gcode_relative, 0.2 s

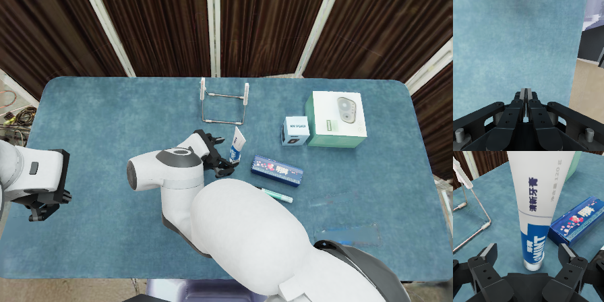R 573 91 78, 57 -57 -60, -71 -71 0, 80. L 307 409 266, -1 -1 -100, -96 -29 1, 1. Camera 264 35 853, 37 8 -93, 23 -97 1

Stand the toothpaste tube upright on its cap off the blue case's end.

T1 G91 G1 X-17.2 Y17.3 Z23.8 A0.0 B-0.1 C0.2 S80.1
T2 G91 G1 X0.0 Y0.0 Z0.0 A0.0 B0.0 C0.0 S0.0
